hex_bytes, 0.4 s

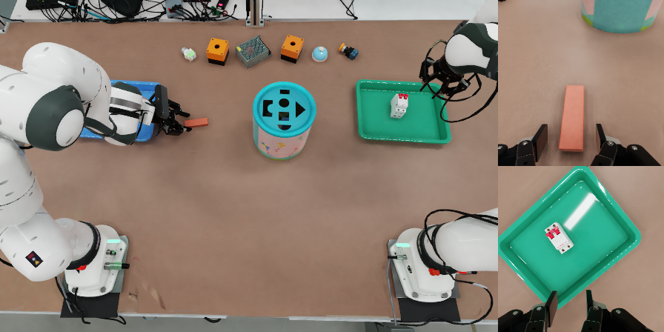R 539 781 543, 0 100 0, 72 0 -70, 38. L -255 1004 569, 70 71 12, 17 0 -99, 61. Camera 1024, -2 93 36, 100 2 0

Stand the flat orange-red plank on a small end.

8008008008008008009197FA7FE806800800800602
